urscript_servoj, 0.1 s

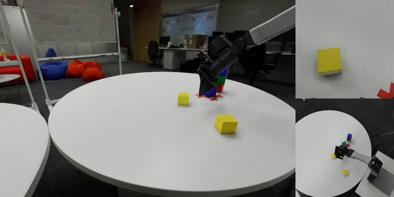R joints 1 109 76 -18 -18 -19, 461 44 69, 59 32 -74, 45 -89 -2, 74. Camera 151 660 303, 69 -61 -39, -66 -75 -1
servoj([0.0101, 1.9023, 1.3212, -0.3105, -0.3161, -0.3325])
rq_move(0)

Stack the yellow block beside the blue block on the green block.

servoj([0.0207, 1.9133, 1.3662, -0.3346, -0.3641, -0.3955])
